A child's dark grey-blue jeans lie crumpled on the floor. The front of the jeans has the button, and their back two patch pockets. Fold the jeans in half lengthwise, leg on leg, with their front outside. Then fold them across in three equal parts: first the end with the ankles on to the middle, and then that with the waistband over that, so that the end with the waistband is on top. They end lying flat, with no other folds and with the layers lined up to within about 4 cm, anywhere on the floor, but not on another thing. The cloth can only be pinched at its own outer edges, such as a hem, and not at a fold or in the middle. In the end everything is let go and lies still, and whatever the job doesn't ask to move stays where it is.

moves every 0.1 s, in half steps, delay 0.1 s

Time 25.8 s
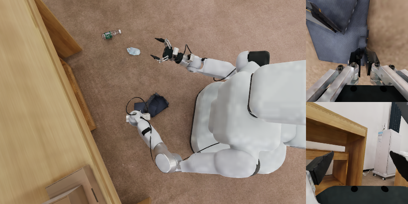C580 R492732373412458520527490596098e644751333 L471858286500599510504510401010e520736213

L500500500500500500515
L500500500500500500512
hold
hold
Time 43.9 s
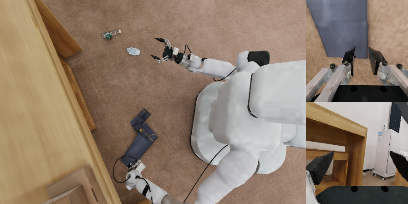C580 R492732373412458520527490596098e644751333 L459853191490599504572510431029e531712162

hold
hold
hold
L504478501502498500500
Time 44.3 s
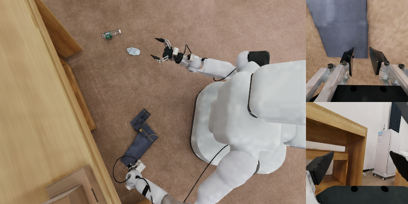C580 R492732373412458520527490596098e644751333 L459853191490599504572510431031e532711161

L507456505502496500500
L508456509506482499500
L511470516512470498500
L520478517514468497500
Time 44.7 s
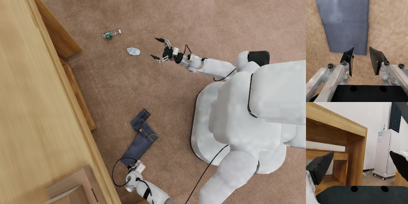C580 R492732373412458520527490596098e644751333 L460846192490599506579511439031e534708157

L520478510512468498500
L521478514512468498500
L522478516512468498500
L522478516512468498500
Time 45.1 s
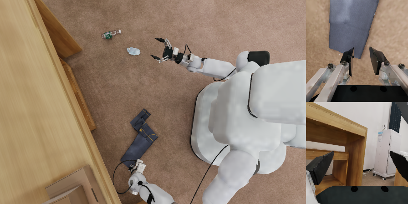C580 R492732373412458520527490596098e644751333 L464842195490599512591514462031e539706153

L520476517512468498500
L520476517512468498500
L519478515512468498500
L521478514514468497500
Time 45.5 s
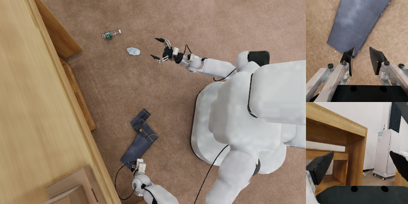C580 R492732373412458520527490596098e644751333 L468837198488598517598514487031e544704149

L522478516514468497500
L521480514512466498500e533494483
L524480518510468498500e533494483
L526478517511468502500
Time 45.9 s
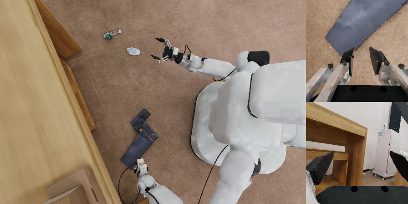C580 R492732373412458520527490596098e644751333 L471833200485596522598512514031e549702145

L524476520509468504500
L530478518509466502500
L529476525511468502500
L530480518509468502500
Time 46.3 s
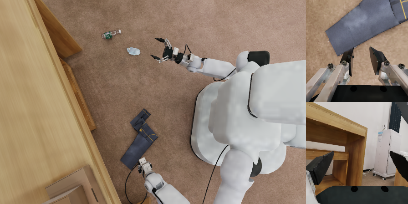C580 R492732373412458520527490596098e644751333 L476829204476594524591513539031e555698142

L528480519509468504500
L528482519509470502500
L525486515506476501500
L519488513504480501500
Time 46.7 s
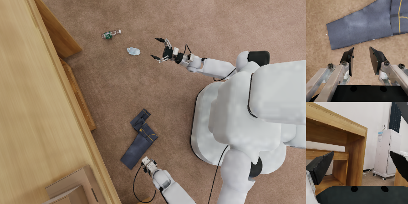C580 R492732373412458520527490596098e644751333 L480825206469592523579512560031e559695140

L512492508502490502500
L509492506502492502500
L509492504504488501500
L512492508504486501500
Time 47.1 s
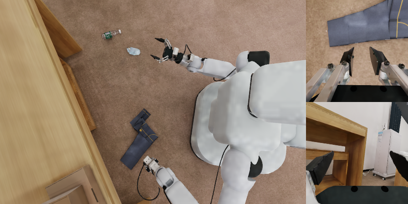C580 R492732373412458520527490596098e644751333 L482823208466591522572511568031e560694140

L512490508502486502500
L512490508504488501500
L507494505502494502500
hold
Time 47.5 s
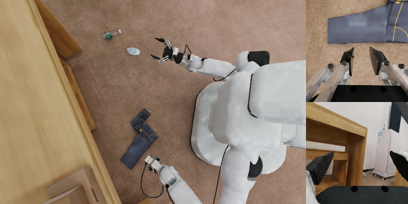C580 R492732373412458520527490596098e644751333 L484822209463590521565510575031e561694139

hold
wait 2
L501516524504502497500
L500534551505502495500
L498542564505504495500
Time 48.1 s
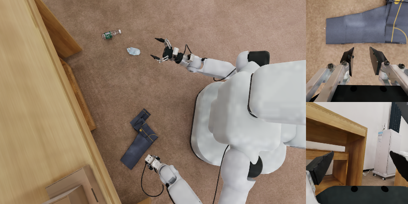C580 R492732373412458520527490596098e644751333 L485824212464591522566508575031e560696140

L497526535
L496526531504502497500
L497536545505504495500
L500540559505504495500
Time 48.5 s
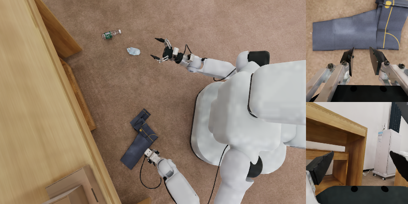C580 R492732373412458520527490596098e644751333 L485831225468591527568502573031e557706144

L497528535
L497522527502502498500
L497522525504502497500
L497520527504502497500e477514517
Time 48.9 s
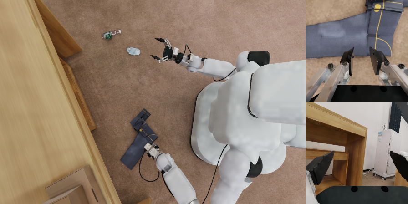C580 R492732373412458520527490596098e644751333 L485836231470591529569500572031e554713148

L498518521e476508515
L497514517500502498500
L499512515
L496510511
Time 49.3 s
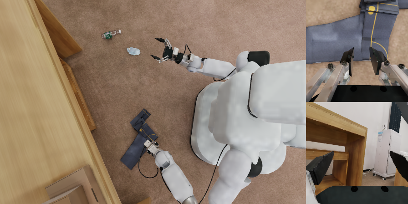C580 R492732373412458520527490596098e644751333 L485839236472591531570498571031e551715151

L500510510502500500500
L500510510
L500510510502502498500
L502508508e483496505
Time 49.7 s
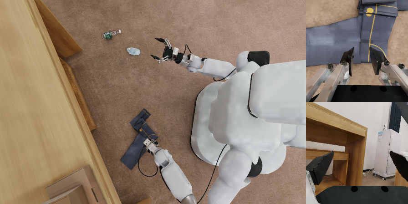C580 R492732373412458520527490596098e644751333 L485841239472591532570496571031e550717152

L496504499e484492503
L497502496
L499502496
hold
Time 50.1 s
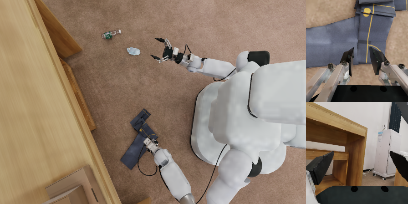C580 R492732373412458520527490596098e644751333 L485841240473591533571496570031e548717153

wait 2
L497522496
L495544497
L500552500498502500500
L502546498
L502536500
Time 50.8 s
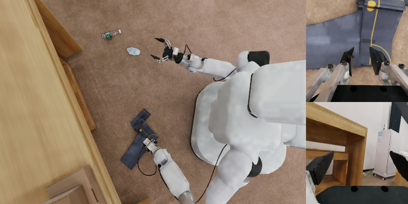C580 R492732373412458520527490596098e644751333 L484850239473591532571497570031e547720156

L502530498500502500500
L502524502
L502520500
L500518502
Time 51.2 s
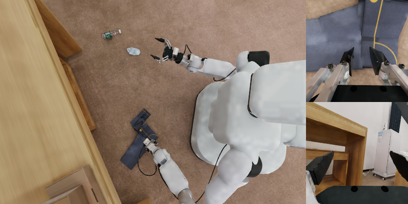C580 R492732373412458520527490596098e644751333 L484854238473591532571497570031e547723157

L502516502500502500500
L502516502
L503514504
L503510504500502498469
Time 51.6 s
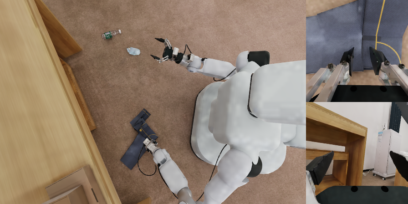C580 R492732373412458520527490596098e644751333 L483857238473591532572497570031e546724159

L503506504500502498469
L503502504500502500480
L501502504500502500490
L503502504500500500490
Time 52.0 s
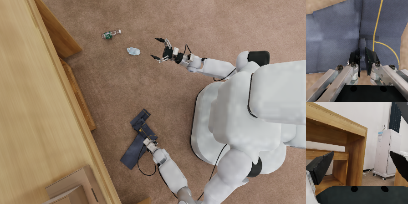C580 R492732373412458520527490596098e644751333 L484858238474591532572496569011e546725159

L501500504500500500490
hold
hold
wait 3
L500470502501500504490
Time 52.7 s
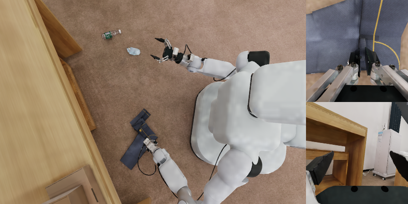C580 R492732373412458520527490596098e645751334 L484858239474591532572497569011e546724158

L500440502501500506490
Re507490535 L500426502502500508490
Re509488543 L501450504
R499502494 L502450508503502504490
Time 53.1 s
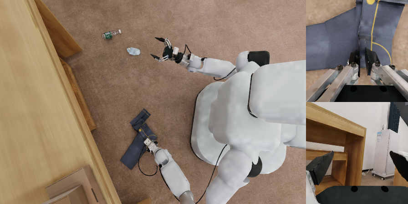C580 R492732373412457521527490596098e645750336 L484848239470590533572499569011e548719155

L498436502501500506490
L494422501502500508490
Re507490533 L499450506
Re505488536 L497450507501502506490
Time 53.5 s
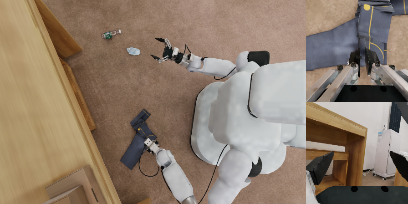C580 R492732373412458521527490596098e645750338 L483836240467588534573501568011e550713150

R499502496 L496436503499504506490
L495428505502506508490
L493428507500520510490
L495428507496532511490
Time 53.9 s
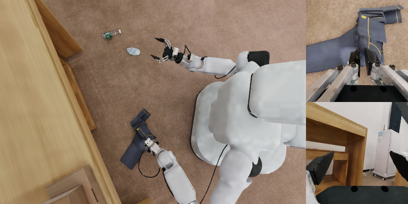C580 R492732373412458520527490596098e646749341 L483823241465587536577505564011e551707147

L494454501495520507490
Re502494518 L497456505497520507490
Re502494518 L500442508496528509490
L492452500498518509490
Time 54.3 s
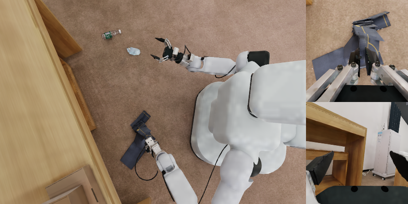C580 R492732373412458520527490596098e646748343 L482810242467585540588513546011e552699143

L495452505497520507490
L495438507496530509490
L489448504498520509490
R506500480514498499500 L491452506498520509490
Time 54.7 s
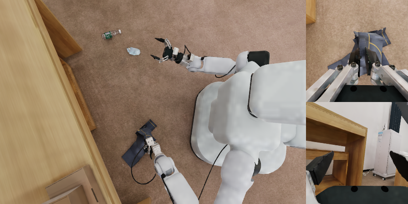C580 R492732373412458520527490596098e647748344 L481800244469585543593518532011e554693141

R512500459530496498500 L494440509496530509490
R510502469522498498500 L489450504498520509490
R513502471522500498500 L489448504494520509490
R516498458532498498500 L495440507489530508490
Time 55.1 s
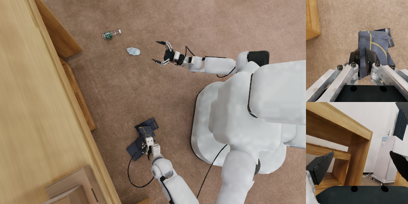C580 R494732366411456511524474594098e648746344 L481791245472584546596523516011e555690140

R519496451535496499500e520482517 L484424509486532513490
R519496451536496499500e519478523 L485428509484532513490
R515498444538494497500 L488428513486532513490
R516498446536496497500 L486430513486532511490
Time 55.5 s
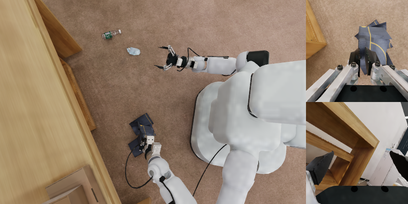C580 R497732356410457497521450584098e652744345 L479778246476587542595530490011e554688141

R515496452535496499500 L486430513484532511490
R513498453535496499500e514476532 L484428513486532513490
R509498455533494504460e506476550 L484428513486532513490
R508500449534488506460 L484430511484532511490
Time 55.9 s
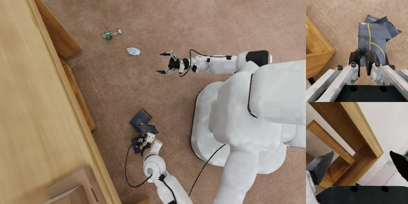C580 R500732345410460482518428566089e654741349 L478763249480591537585535461011e548687143

R507500462527484513467 L482432514487532515490
R503500473522480520486e460498567 L482434512491530516490
R498504480522480520500e449496581 L485436509495530517490
R500506471524476520500 L484438509498532521490
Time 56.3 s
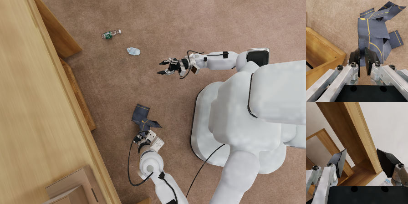C580 R502732339418455465520420556057e650740357 L476751251479591535571539441011e544686145

R499504474524478520500 L483440507498530521490
R496504478522480520500e436486580 L485440507498530519490
R497504476523478522500e428474592 L485440507498530519490
R498508472526476519500 L483440507498530521490
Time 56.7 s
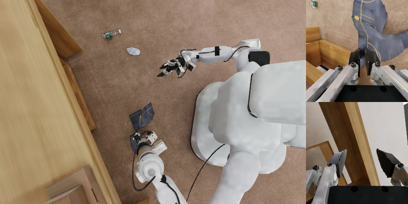C580 R502732332434451443525414545056e637738372 L474737254475588539546547424011e543684145

R497506474524478520500 L484442509500532520490
R497502476523478522500e427484553 L484444509500532518490
R497504474523478522500e423478554 L484448509498530519490
R495504476525478522500 L484450511498530521490
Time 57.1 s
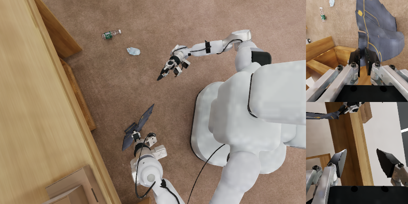C580 R502733327450453427531412536056e625736382 L471727256473586544522550416011e541683146

R495504476525478522500 L484454509493528516490
R495502476523478522500 L484454511487524509490
R495502476522478520500e422468538 L483452516478518500490
R493500477522478520500e420460540 L480452514471514496490
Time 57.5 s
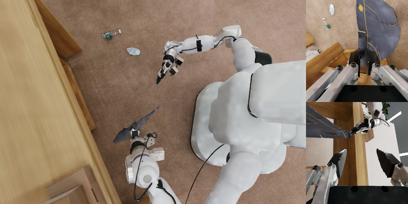C580 R502734321470460413540412527056e611734387 L469718258474587542500543410011e534680150

R497504476525478522500 L479458518468514494490
R497502476523478522500 L478468511466512494490
R495498487513488514500e453472518 L482482500479504498490
R494496489511490512500e455466521 L484486499481502498490
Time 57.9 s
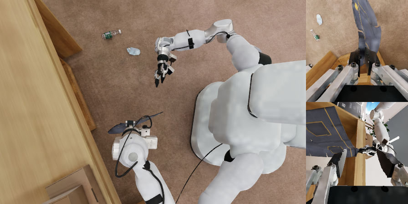C580 R502734316488471405548415520056e598729392 L467711261481595524491523403011e521660163

R503508485517486513500 L488486502478506494490e495398548
R499500486515486515500 L487480509479508498490
R496496493506492509500 L487490498489502498490
R496498493505494507500e468468514 L492492500491502498490e505452527
